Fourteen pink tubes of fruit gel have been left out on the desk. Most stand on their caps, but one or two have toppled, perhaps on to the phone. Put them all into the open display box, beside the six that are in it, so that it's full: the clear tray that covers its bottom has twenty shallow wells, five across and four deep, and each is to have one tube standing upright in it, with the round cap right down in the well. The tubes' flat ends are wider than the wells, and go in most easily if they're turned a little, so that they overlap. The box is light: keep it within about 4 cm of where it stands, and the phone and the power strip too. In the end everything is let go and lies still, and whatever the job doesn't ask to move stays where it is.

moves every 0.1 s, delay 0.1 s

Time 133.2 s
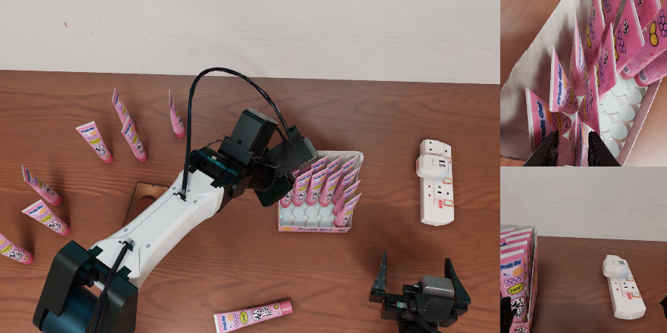C564 R572673296516507598598486485096 L523687339557577529545500411017

L499502499
L495494497
L491484496
L485472493
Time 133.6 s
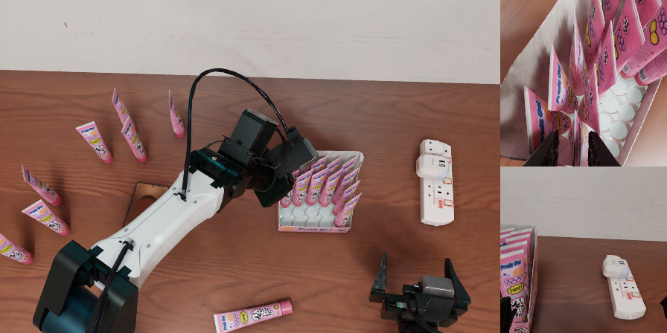C564 R572673296516507598598486485096 L522688339557577528545500411017

L481457493502499500500
L471446495506496499500
L461442498508494499500
L453455499508493500517
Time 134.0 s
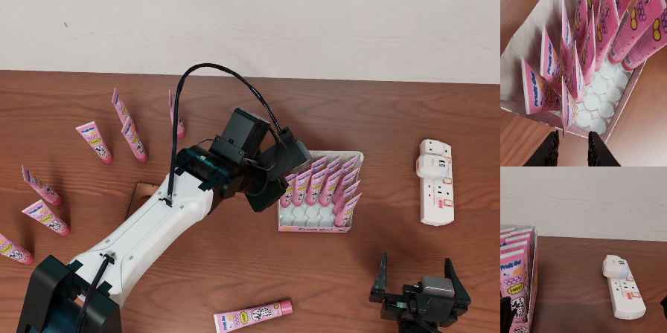C564 R572673296516507598598486485096 L517680334555579527546498411017

L449476497506494501517
L448494495504494503508
L462499496502496503500
L465495496503497502500
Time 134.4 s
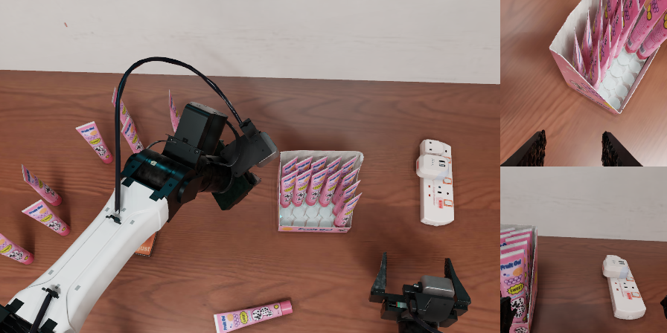C564 R572673296516507598598486485096 L502673333553577534552502415033

L461492495504497502500
L452492494505496502500
L464491496504497501500
L466492495504498501500
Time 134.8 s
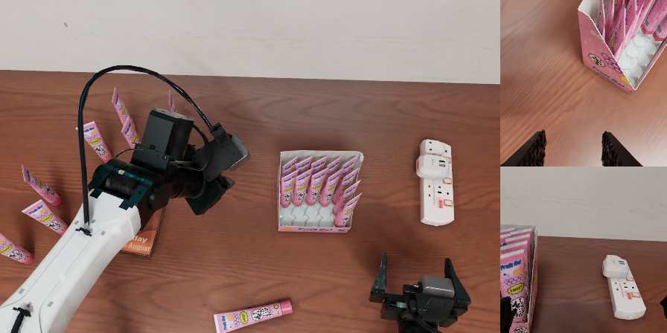C564 R572673296516507598598486485096 L491673332550577539556504418033

L463495493503498501500
L454496492503497502500
L466494494503498502500
L467494492503499502500
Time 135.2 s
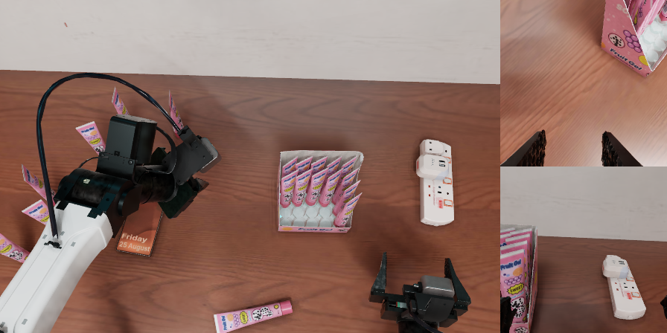C564 R572673296516507598598486485096 L479672332548577543560507420033

L464496491503498502500
L454497490503497502500
L467496492503498501500
L468496491502499501500
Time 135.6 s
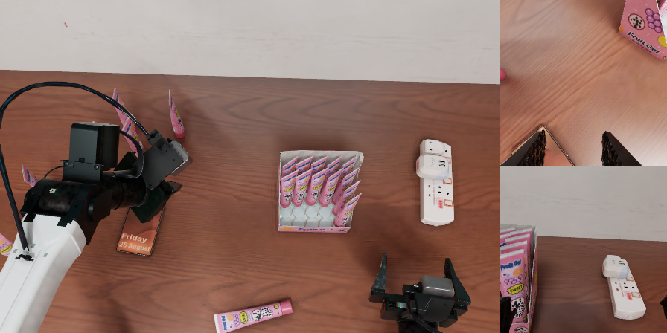C564 R572673296516507598598486485096 L467672330545576546564509423033

L465497490502499501500
L456496489503497502500
L469496491503499502500
L470496491503500502500
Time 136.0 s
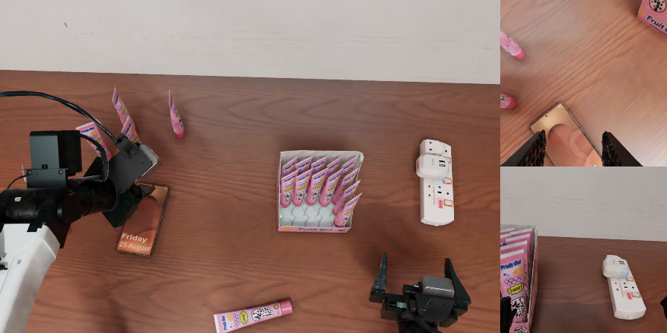C564 R572673296516507598598486485096 L455672329542576550567511427033

L466497490502499501500
L457497489502498502500
L470496491503499502500
L471495491504500502500
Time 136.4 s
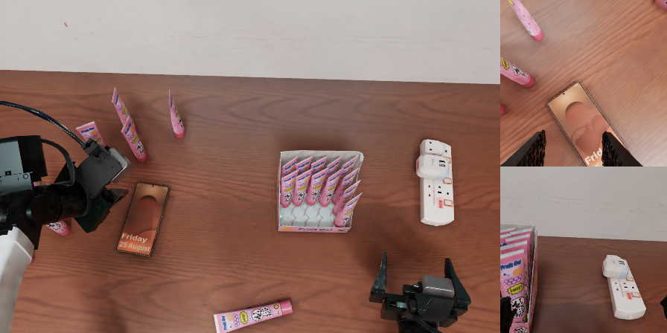C564 R572673296516507598598486485096 L443672327539576552570512430033

L467495490504499501500
L459496489503498501500
L472496491503500501500
L472496493503500502500
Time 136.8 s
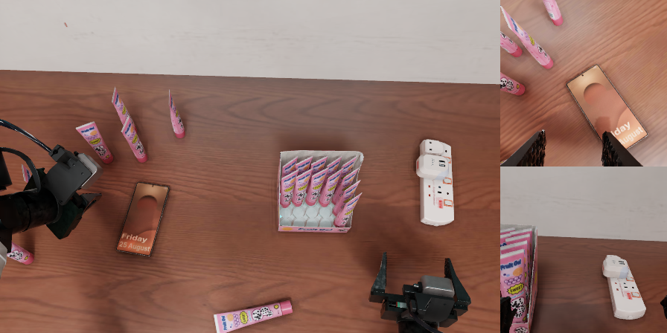C564 R572673296516507598598486485096 L432672325536575555573514433033

L466496494503499501500
L457496493503498502500
L468495497503499502500
L468492499504500502500
